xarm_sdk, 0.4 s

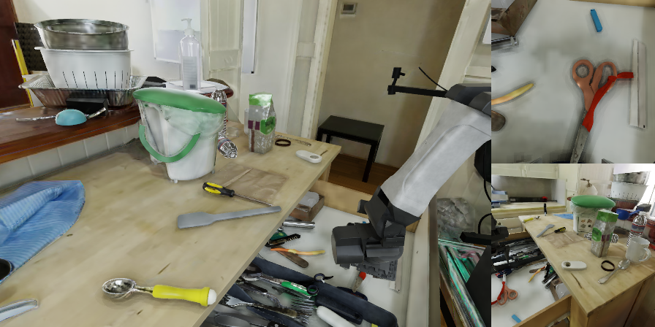R 316 -22 -114, 0 -69 -73, -100 4 -4, 63. Camera 473 536 412, 22 -87 -44, -96 -27 4
arm.set_servo_cartesian([316.1, -21.8, -113.9, -176.9, -43.3, -94.6])
arm.set_gripper_position(727)

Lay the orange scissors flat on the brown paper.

arm.set_servo_cartesian([310.1, -16.8, -114.4, -179.1, -42.5, -94.7])
arm.set_gripper_position(739)
